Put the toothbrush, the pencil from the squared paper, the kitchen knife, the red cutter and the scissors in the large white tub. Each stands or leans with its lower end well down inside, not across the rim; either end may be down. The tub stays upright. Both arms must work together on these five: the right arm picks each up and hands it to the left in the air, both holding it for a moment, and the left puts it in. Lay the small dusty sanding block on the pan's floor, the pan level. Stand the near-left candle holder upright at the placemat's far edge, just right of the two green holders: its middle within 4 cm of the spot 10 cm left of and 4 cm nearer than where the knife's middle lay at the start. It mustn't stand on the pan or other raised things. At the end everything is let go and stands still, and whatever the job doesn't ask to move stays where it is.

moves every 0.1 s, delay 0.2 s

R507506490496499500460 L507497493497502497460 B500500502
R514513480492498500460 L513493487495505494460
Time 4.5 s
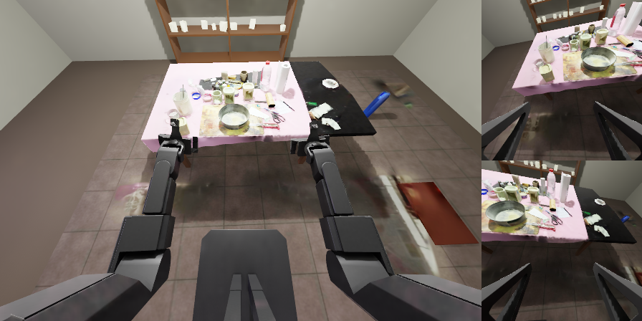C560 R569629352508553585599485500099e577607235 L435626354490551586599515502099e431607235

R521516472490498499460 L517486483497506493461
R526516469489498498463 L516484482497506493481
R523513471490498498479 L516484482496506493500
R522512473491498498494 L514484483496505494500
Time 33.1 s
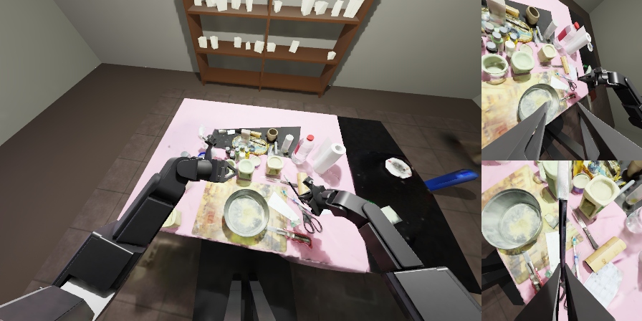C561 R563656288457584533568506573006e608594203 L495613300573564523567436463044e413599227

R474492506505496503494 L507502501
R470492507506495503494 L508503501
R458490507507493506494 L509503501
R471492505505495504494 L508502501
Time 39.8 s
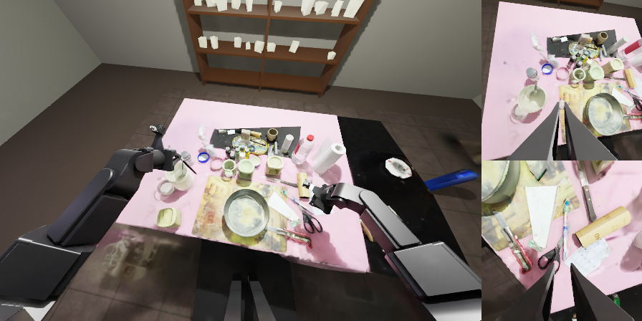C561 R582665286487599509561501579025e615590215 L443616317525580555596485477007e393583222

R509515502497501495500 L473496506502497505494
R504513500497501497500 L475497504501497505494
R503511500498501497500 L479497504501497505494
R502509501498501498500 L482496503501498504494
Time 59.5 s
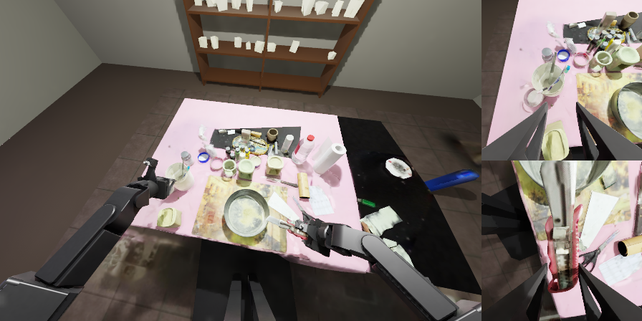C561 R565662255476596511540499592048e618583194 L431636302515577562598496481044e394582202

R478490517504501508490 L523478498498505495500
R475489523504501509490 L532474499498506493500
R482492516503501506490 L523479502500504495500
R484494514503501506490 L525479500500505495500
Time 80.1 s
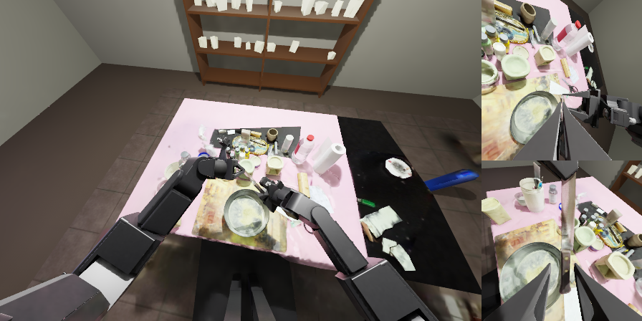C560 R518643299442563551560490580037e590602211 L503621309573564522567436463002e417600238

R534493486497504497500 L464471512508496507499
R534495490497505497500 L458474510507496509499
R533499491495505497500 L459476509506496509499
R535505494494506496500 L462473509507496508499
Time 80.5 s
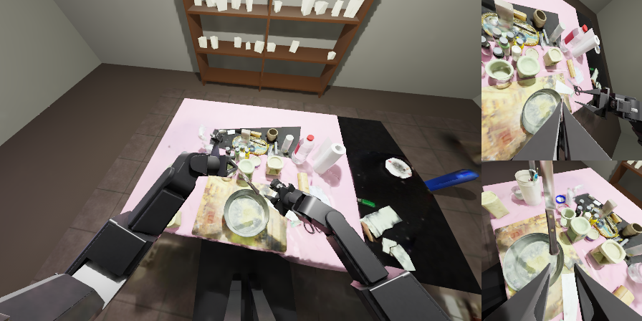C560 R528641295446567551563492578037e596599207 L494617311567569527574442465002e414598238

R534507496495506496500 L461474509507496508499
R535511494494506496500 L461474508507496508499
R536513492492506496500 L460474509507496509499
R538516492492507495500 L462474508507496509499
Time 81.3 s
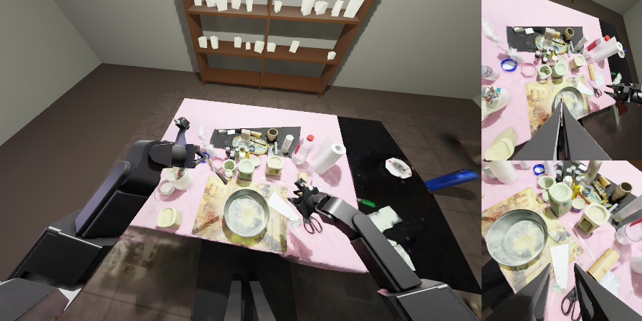C560 R553648292461579547574497567037e604593202 L468605315548578540588462470002e398588236

R533524492492507495500 L459481507506496509499
R531525491492507496500 L459482506506495509499e472470496
R529527492491508495500 L459484505505496510499e473469494
R527529493491508495500 L460487503504497510499
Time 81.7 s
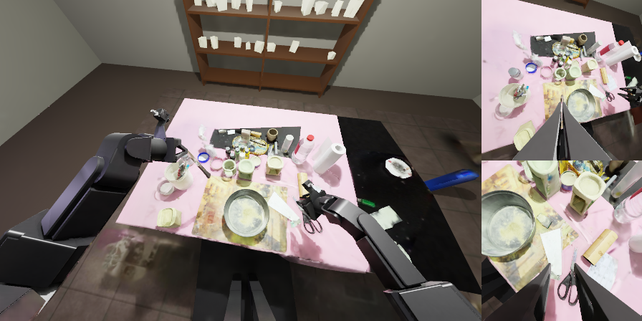C560 R563655290469585542580499561037e606591201 L455600317538580546592472473002e391582235

R522526496493507496500 L465488504504497508499
R516516498496505497500 L475492502502498506499
R509515497496504498500 L476492503503498505499
R507516497496504498500 L477494504503497505499
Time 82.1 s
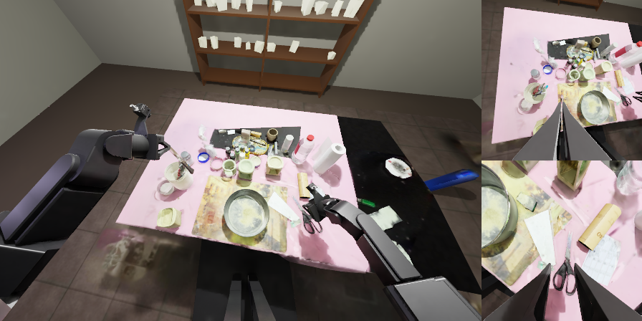C560 R574666288479591534585500552037e606592203 L441596319526581552596484478002e383573232

R505516498497503499500 L474496503501497506499
R504513498497502499500 L478494504502498505499
R504511498497502499500 L480494503502498504499
R501509499498502499500 L483495502501498504499
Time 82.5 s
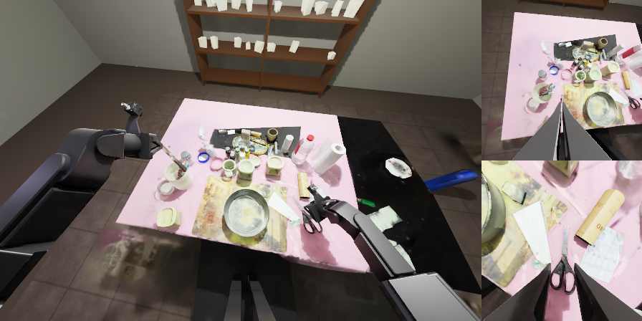C560 R578671287482593531588500548037e605593204 L435595320521581555597489480002e381571230

R500508498 L484495502501498504499
R500508497498502499500 L484495503501499504499
R501508498 L482495503501498504499
R499507499 L483495503501498504499
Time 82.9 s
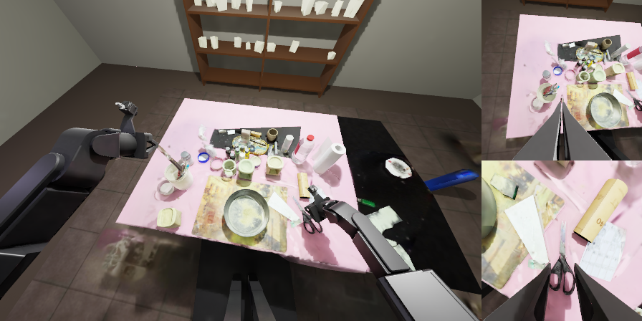C560 R580674286485594530589500546037e604594205 L431595320518581556598491481002e380569229

R499505499 L488495502501499503499
R498503498 L490495502
R497502499 L491494502
R497501499 L491495501
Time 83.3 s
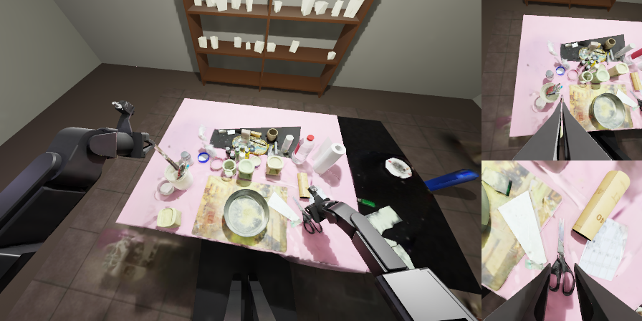C560 R580676286486595529590500544037e604594206 L429595321516581556598493482002e379568229

R497501499 L491495501
R497501499 L494496501
R497501500 L498498501
R498500500 L499498501
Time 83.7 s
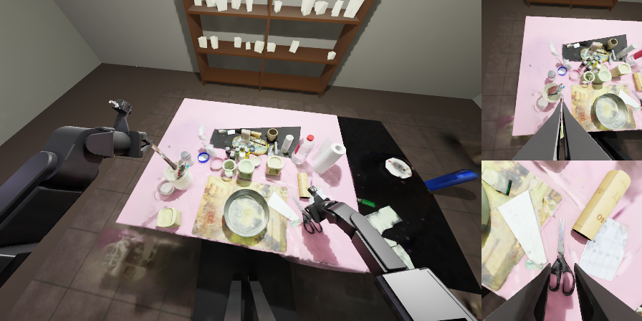C560 R580676286486595529590500545037e604594206 L427595321515581557598494482002e378566229

hold
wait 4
R499508502499500500496 L500505501500500505499
R498516503 L501510501500500510499
R497525504 L506524500499501507499
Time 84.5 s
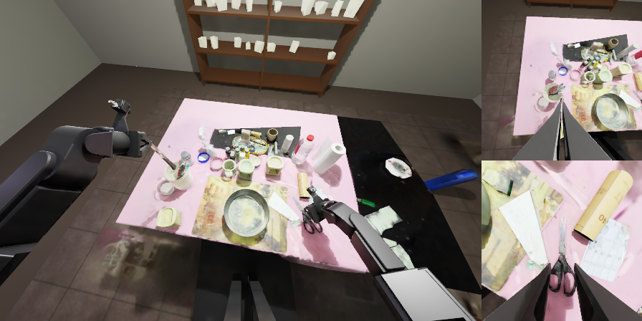C560 R580677286486595529589500545037e603595207 L426594321513581557598497483002e378566229

R497530502498499499500 L508534500499501504499
R498523499 L504529498498500502499
R498517499 L510534495497500498499
R500517501 L509537497
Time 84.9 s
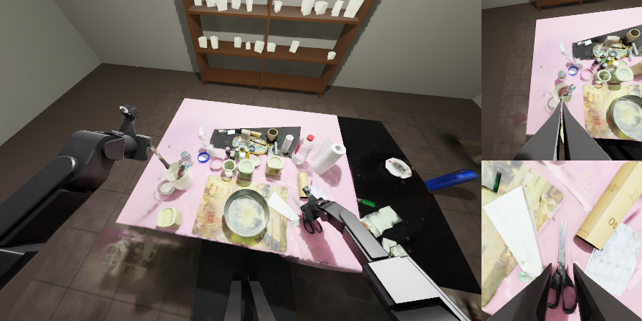C560 R578685289486595529589499546034e601597212 L424601323502581559598510483002e379567230

R499516501 L508539496497500498499
R499511500 L506540495497500499499
R500508498 L505541497
R501506498 L507538495498500498499
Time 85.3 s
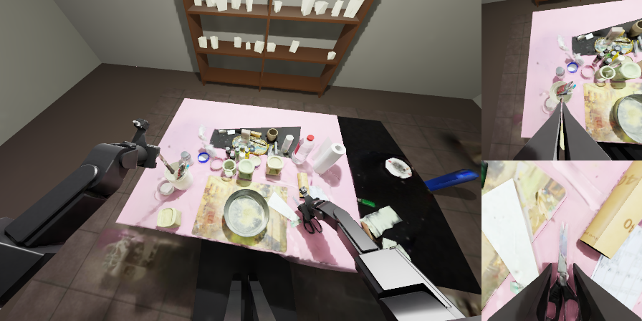C560 R577691290486595528589500546034e599599216 L424612323502581558598510483002e381571229

R500506499 L506540494497500498499
R499506500 L506540496
R499505499 L505537496
R500503499499501500467 L506539494497500498499
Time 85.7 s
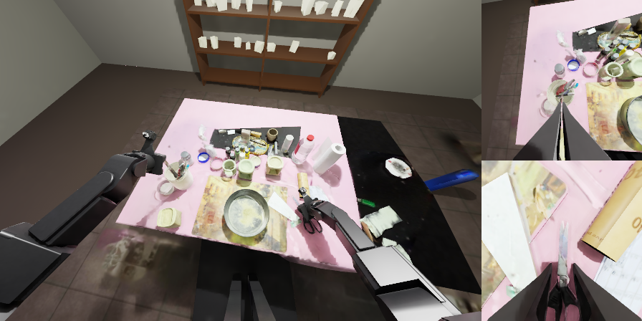C560 R577693290486595528589500546034e598599218 L423625323502581559598510483002e383574228

R501502499499501500467 L506539496e516518496
R500501499500500501482 L505537494e515517496
R500501499500500501484 L508530494498498497499
R501501498500501500484 L506522498
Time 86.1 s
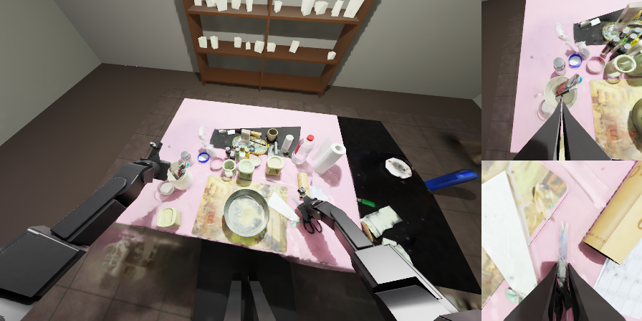C560 R577694290486595527589500546017e598599218 L422638322502581558598510482002e386578228

R501487498499501500484 L507520498
R500472498 L509519497
R499459503503501502490 L511513497
R501454506504501503490 L511508498
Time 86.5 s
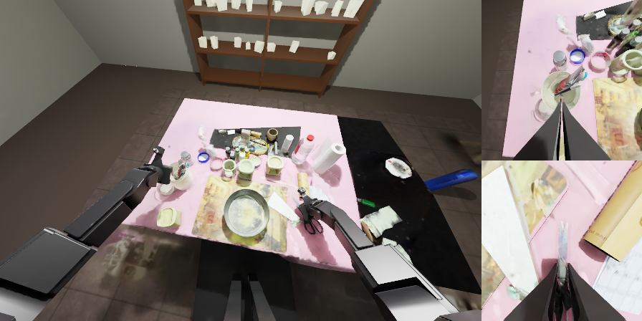C560 R577692289487596524589501545017e598599217 L421645322501582558598510484002e389581227

R506458507503502502490 L512504499
R506461508501506506490 L513504499500501498531
R502463506499511511490 L513503499500501498531
R505465505499513510490 L512504499499501498522
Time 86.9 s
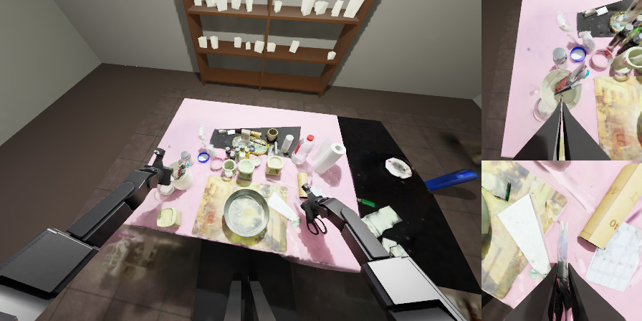C560 R575679289482595524591507540017e600597210 L420647321501582557598510484006e389581227

R502467504499513511490 L510503499499501499504
R495470506499513512490 L504488494
R490472509498514513490 L501474488
R487478510499511511490 L504463483
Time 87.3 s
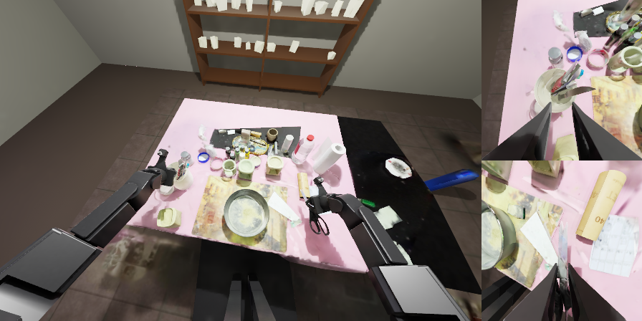C560 R577668290471593522595524521017e599597206 L423648321503582557598508483031e390582227

R489482512500509508490 L500460481
R489483513500509509490 L499458483
R492485514502505506490 L502470490
R492486515502505505490 L514479489505502497514
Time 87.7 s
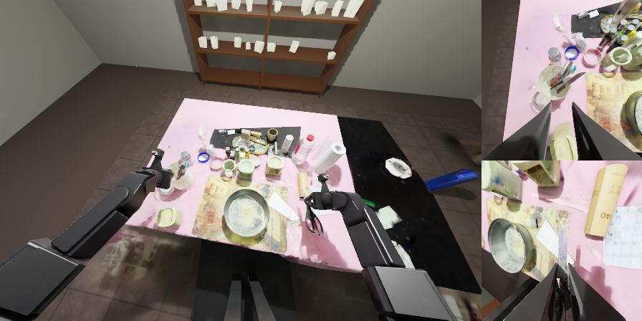C560 R573663291462590522592539503017e594599205 L425637314503583556598508484031e387579222

R489486515500508507490 L523484485507501495514
R484485518500509509490 L532486478506502494508
R483485519501509509490 L536488482507502493500
R486485519501509508490 L541491485508502492500
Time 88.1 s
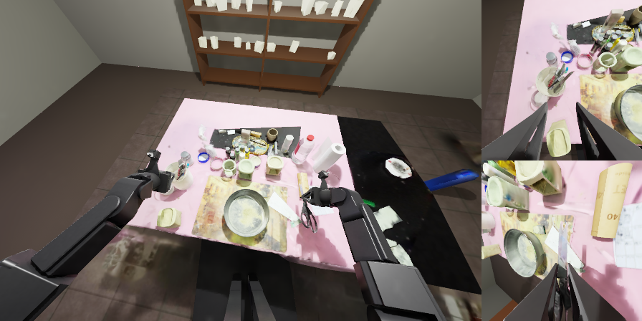C560 R569661295456587523588547493017e589602207 L429630309506579561598506483044e386577216

R486486517500509508490 L541496484507502492500
R491487514501505506490e499501506 L529498487503502494500e515512485
R492487514502505506490e501500506 L528498487503501494500e516512485
R492489512500507505490 L531494488507501494500
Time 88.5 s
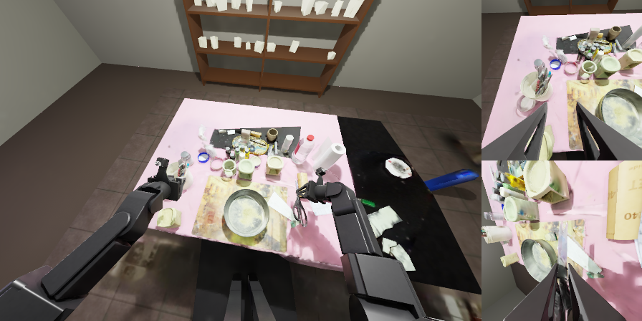C560 R563658300449582527580556480017e583605210 L443628304513571569598499481045e391582210

R490487516500509507490 L538495484506502493500
R489487514502505506490 L528498486503501494500
R489487514501505506490e497502506 L527497488504501494500
R491488513499508507490e497501506 L530495487506501494500
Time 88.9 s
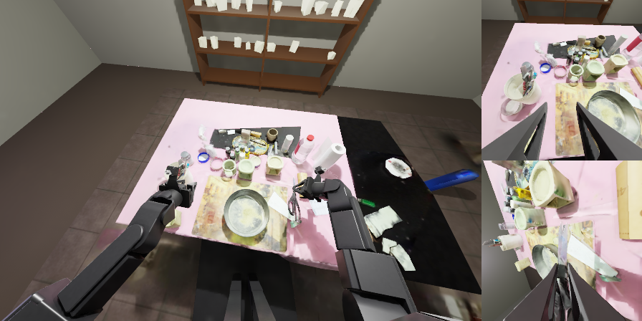C560 R559657304446578529573562470017e580606212 L454628300519565574598494480045e398586205

R488487515500507507490 L539498482505501492500
R490487513502505506490 L528498486503501494500
R489487513501506506490 L526497488503501495500
R492488513499508507490 L529495488506501495500
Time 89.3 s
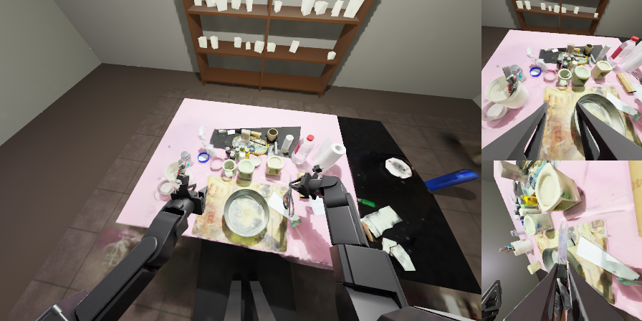C560 R554655307441574532564567461017e577607215 L465627296525557579597489478045e405590200

R487485517501509509490e489503508 L539499482505501492500
R491488514501506506490e496501506 L526502485502501495500
R493490510500505504490 L522505487501501496500
R489489513500507506490 L527502487505501496500
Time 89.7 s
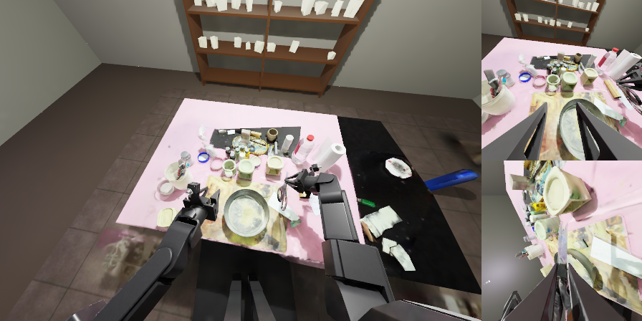C560 R550653311438569537552571453017e572608217 L477625292529547583596483476045e412594196

R484486516500509509490 L538503481504502493500e528507482
R490488513501506506490 L526506484501501495500e520504485
R494489512501506506490 L521506487501500496500
R493490512499508507490e494501505 L527502488505501496500
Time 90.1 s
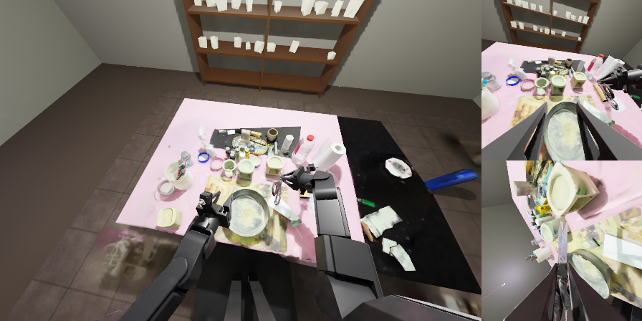C560 R545651315436565540541573446017e567609220 L488624288534538586594479472045e419596192

R488488515499509509490e491501507 L536503485505501494500
R491490511500505505490 L526506486501501495500
R490490508500506506490 L524507494502502496500
R490489507499508507490 L529503502506501494500
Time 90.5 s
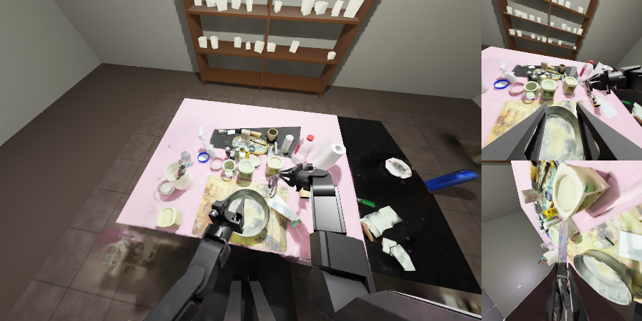C560 R542649319435561545528575440017e564610222 L499624284537528589592475470045e427598190

R488487507499510509490 L539504505507502492500
R489482505500510509490e490500495 L533503517507502492500
R492479502500510508490e494499491 L523507525506502494500
R496483496501507505490 L517506527506501496500
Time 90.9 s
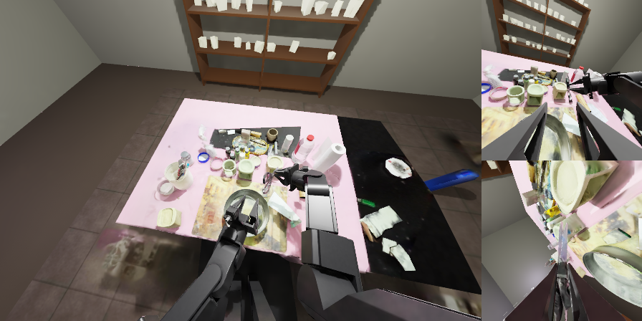C560 R537648320434556550512574434017e557610222 L511624285541515590588469465045e434601192

R496488493501505505490 L512505520503500497500
R497491494500503503490 L509506516
R501490497e510499493 L507505515
R503490499e515499493 L506502515
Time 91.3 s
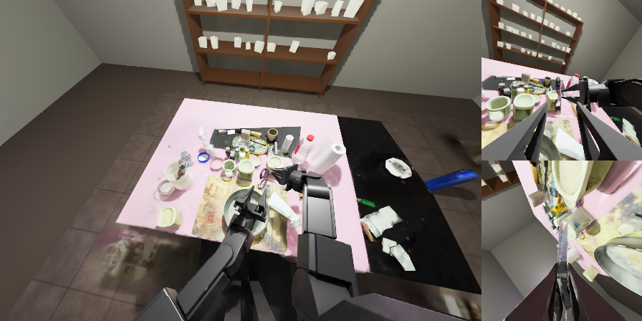C560 R533644320434552555500573432017e554610220 L517625294543506590586467461045e440606202

R504494495502498497490 L505500513
R507494496 L504502510
R506493497 L503502509
R505493498e514499494 L502502508
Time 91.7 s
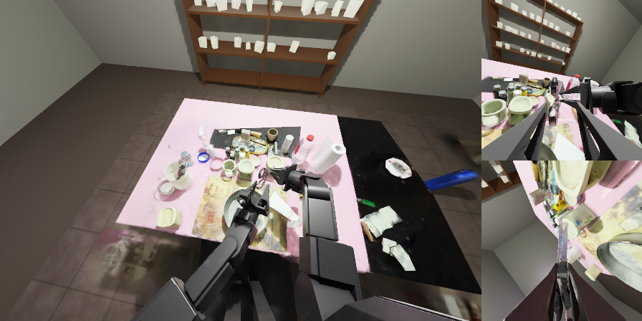C560 R532643319434550556498573432017e556610218 L520625299543505590586467461045e443607206

R505494498e517499494 L502501509
R507495496 L501501509
R506494497 L501501508
R504494498 L499501505500499499460
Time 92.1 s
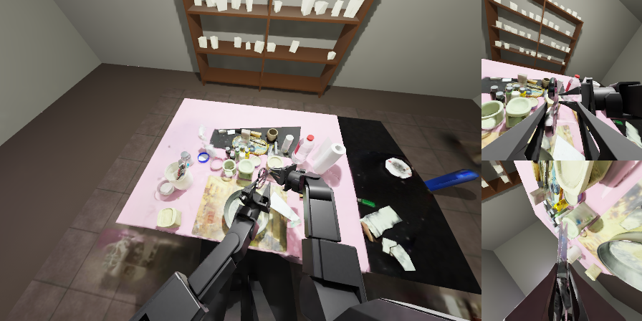C560 R532642319434551556499573432017e558610218 L522625301543505590586467461045e444608208

R504495498 L498501503499499499460
R504495498 L498501502499500500471
R504496498 L503498499500501499491
R503496498 L503498499500501499493
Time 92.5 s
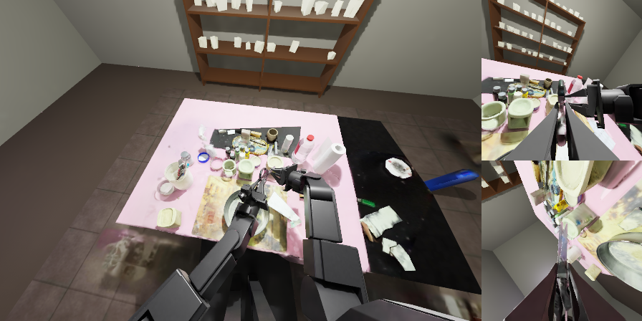C560 R532642319435551556499573432017e559610218 L520626303541506591587467463009e445608209

R501497499 L502499500500500500493
R500498499 L500499501500500500493
R499498500
R499498500
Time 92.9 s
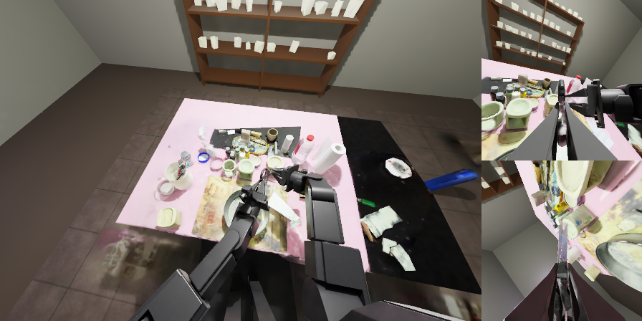C560 R533641318435551556499574432017e560610217 L521626303542505590586466462008e445608209

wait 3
R499499499500500501520
R499499499500500501520
R499500500500500500517
R504503502
R503503501
R502502501
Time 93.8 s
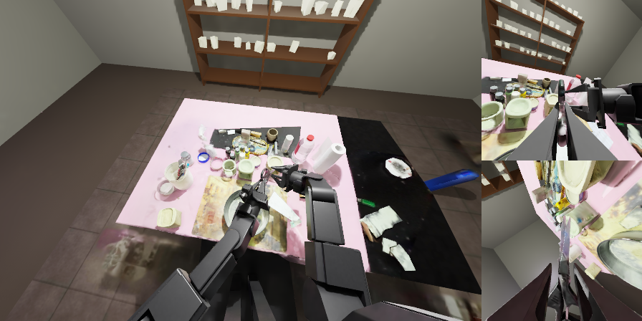C560 R532640318434550556499574433035e560610216 L522626303543506590586466461008e445608210

R502502501
R512495493 L490492504497500502493
R521489485 L481485509494500504493
R524488487503498496519 L469474511496499503493
R521492491504496493519 L459476510496498504493
R514494494504494493511 L456481508495498506493
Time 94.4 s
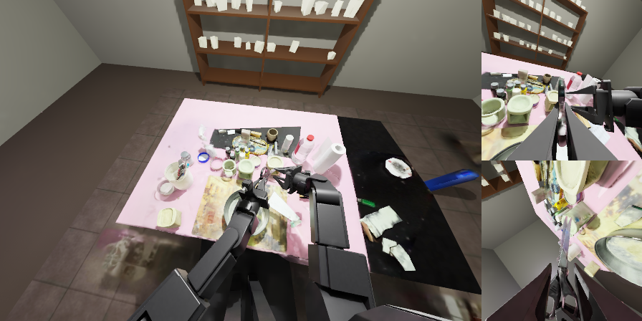C560 R536639315434550555500574432039e562609214 L520624305544514589586465463008e444608209

R509495495505492491500e526496498 L459480507495499505493
R507498496505491490500e526495499 L461478506496500505493
R505498496504491491500 L459479506496499506493
R505499496504491491500 L459478507496499506493
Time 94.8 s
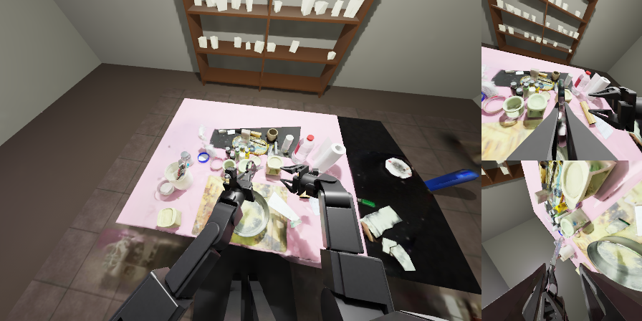C560 R541637313435554553513577438053e570608213 L506619308541527587589467468008e435606209

R504498497505491491500 L460476509496500505493
R506499496504491491500 L460476509497500505493
R505498496504491491500 L459477509497499506493e474490506
R506498497505491490500 L461478508495499506493e476490506
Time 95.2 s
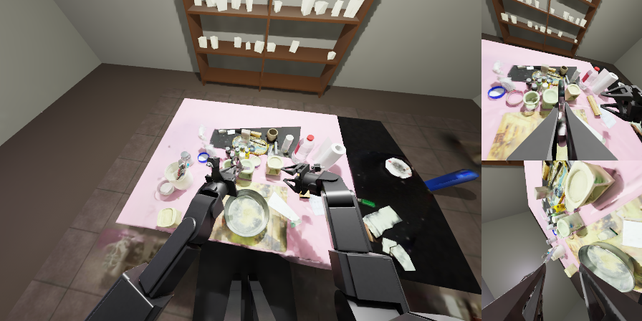C560 R543637312435559549529578445053e578606213 L492614310539540583591470472008e425604211

R505498497505491491500 L461477508496499506493
R505499496505491491500 L460476509497500506493
R506499497505491491500 L459478508496500507493
R506499496504491491500 L460478509497499507493
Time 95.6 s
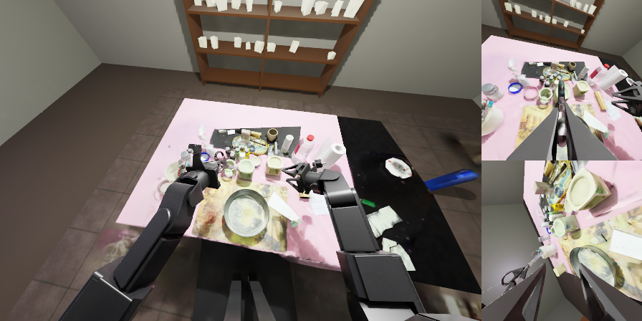C560 R545637312438564545545577455053e585605214 L479609312536551578593473475008e417601214

R506499497504491491500 L461478508496499506493
R505498498505491491500 L460480508495500507493
R505498499505491491500 L459480509496500507493
R505497498505491491500 L459481509496499508493
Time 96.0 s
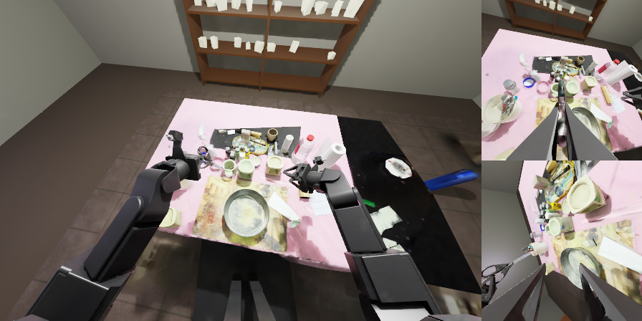C560 R547638310441569542560573465053e591602215 L465604315532562571595477478008e407595219

R506497499505491491500 L459484508496499508493
R505497500505491491500 L460484508496500507493
R505497500505491491500 L457488508494499508493
R505495501505491491500 L456490510494498508493e477477508
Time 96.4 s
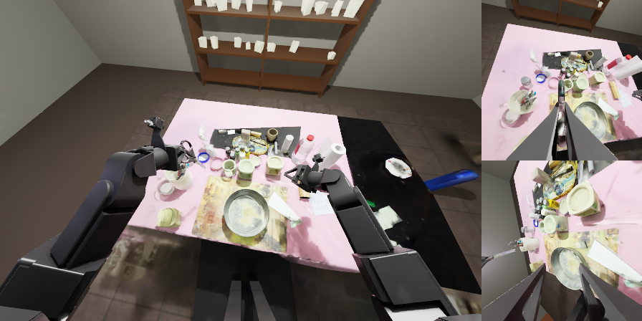C560 R549639309445574539572566478053e597600216 L451600317528571565596481480008e397588224

R506495502505491491500 L458493510494498507493
R503495503504494495500 L469495507496498505493
R502495503503496496500 L473496506497499506493
R502496501503495496500 L476497504497500505493
